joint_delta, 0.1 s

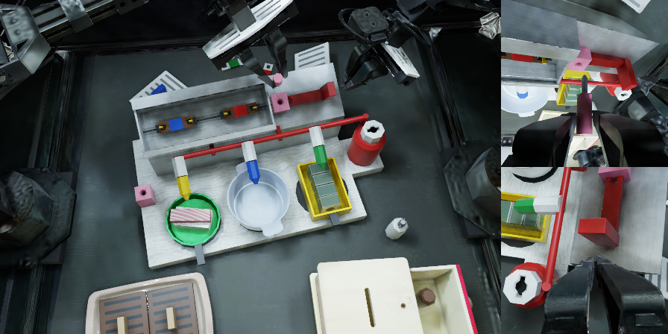R joints -54 -11 35 46 60 -94, 169 -173 167, -22 60 -77, 94 34 0, 0. L joints 27 22 -24 -25 76 -87, 142 -37 238, -26 -42 -87, 46 -85 27, 16. Camera -283 18 805, 42 0 -91, -5 -100 -2

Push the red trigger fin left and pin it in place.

L490491521500468472484
